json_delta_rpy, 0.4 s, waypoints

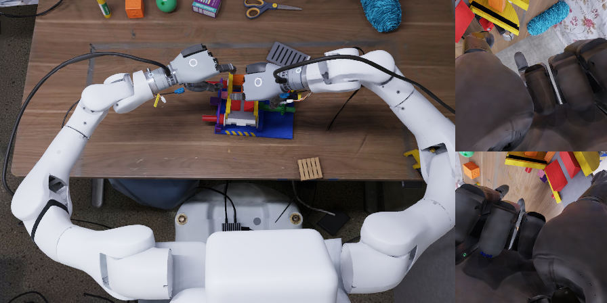R 447 -33 256, 35 -3 -94, -30 -95 -8, 89, tips -69 -119 230, -70 -224 229, -25 -142 130, -7 -151 124, 12 -154 121. L 514 47 236, 30 -49 -82, 53 -63 57, 35, tips -55 143 227, -55 188 228, -20 146 129, -1 148 123, 18 153 118. Camera -14 54 1279, 29 -1 -96, -2 -100 0

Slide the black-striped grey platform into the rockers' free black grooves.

{"right": {"position": {"x": 40.9, "y": -45.2, "z": 8.3}, "rotation": {"roll": 6.4, "pitch": 5.1, "yaw": -19.2}, "grip": 0.96, "thumb": {"thumb_x": 0.2, "thumb_y": -0.6, "thumb_z": 0.1}, "index": {"index_x": 0.3, "index_y": 0.7, "index_z": 0.2}}, "left": {"position": {"x": 0.0, "y": 0.0, "z": -0.1}, "grip": 0.40, "thumb": {"thumb_x": 0.1, "thumb_y": 0.3, "thumb_z": -0.1}, "index": {"index_x": 0.3, "index_y": -0.8, "index_z": -0.1}}}
